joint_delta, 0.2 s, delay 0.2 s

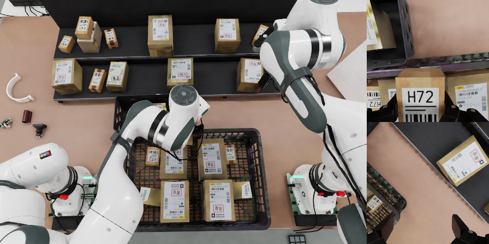R joints -30 -47 53 -134 36 100 -42, 335 -280 332, 0 0 -100, 73 -68 0, 89. L joints 27 -63 -86 -125 -66 102 -24, 171 27 185, 1 -2 -100, -7 -100 2, 61. Camera -90 32 1040, 34 0 -94, -1 -100 -1

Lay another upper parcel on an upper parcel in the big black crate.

R500500500500500500500501 L509471450662487455290460
